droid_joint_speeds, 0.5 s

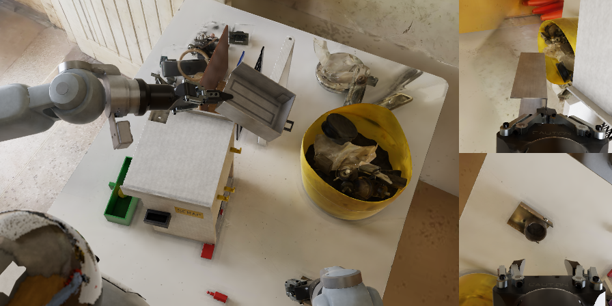R joints -58 -33 11 136 -80 31 1, 324 -258 128, 30 24 -92, -62 79 0, 65. L joints -9 -26 30 -123 18 0 34, 525 33 328, 64 -68 -36, -4 44 -90, 2. Camera 43 -229 1156, 40 22 -89, 47 -88 0

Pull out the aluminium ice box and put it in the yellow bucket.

[-0.08, -0.09, -0.18, -0.05, -0.13, -0.18, 0.07, 0.34, -0.15, -0.44, 0.13, 0.23, 0.17, 0.07, 0.22, 1.00]
